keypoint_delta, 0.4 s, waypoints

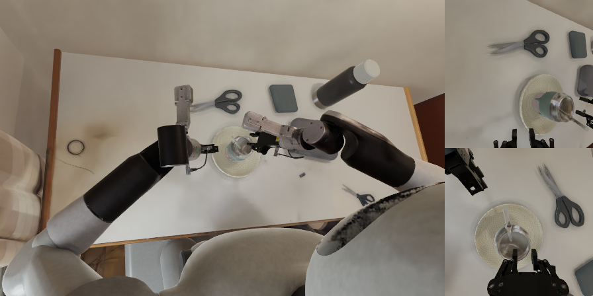R 338 714 228, -27 94 22, 25 -16 96, 25. L 186 738 187, 48 85 22, 86 -50 7, 22. Camera 850, 30 92 25, 95 -31 0

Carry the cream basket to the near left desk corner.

R549508514474492477510515471 L500500500497502499504497500
